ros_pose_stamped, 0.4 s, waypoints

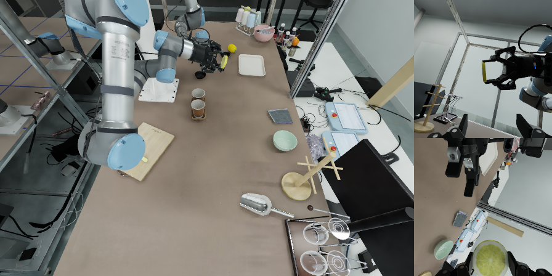R 446 -265 419, 86 28 -42, 26 48 84, 62. L 404 -179 318, 18 -94 28, -96 -11 25, 83. Camera 413 -1070 914, -3 57 -82, 100 6 1
right_pose: {position: {x: 0.4464, y: -0.2655, z: 0.4188}, orientation: {x: 0.358, y: 0.763, z: 0.366, w: 0.394}}
right_gripper: {position: 0.0618}
left_pose: {position: {x: 0.4041, y: -0.1789, z: 0.3183}, orientation: {x: 0.507, y: -0.318, z: 0.547, w: 0.585}}
left_gripper: {position: 0.0834}

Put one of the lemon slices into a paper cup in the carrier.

right_pose: {position: {x: 0.4464, y: -0.2654, z: 0.4188}, orientation: {x: 0.359, y: 0.763, z: 0.366, w: 0.394}}
right_gripper: {position: 0.0355}
left_pose: {position: {x: 0.4366, y: -0.2014, z: 0.3867}, orientation: {x: 0.474, y: -0.243, z: 0.557, w: 0.637}}
left_gripper: {position: 0.0836}
